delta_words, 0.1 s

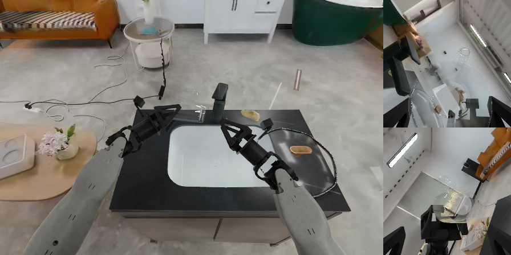R 100 447 378, -69 -24 68, 15 87 47, 89. L -50 445 440, 83 -20 52, 12 -85 -52, 81. Base. Head 0 50. Camera 664, 0 77 64, 100 0 0

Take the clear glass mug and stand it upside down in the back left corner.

R left 10 up 2 near 2 ccw 1 tipleft 2 open 1 L right 3 down 2 near 6 tipnear 1 tipright 1 close 41 B500500500
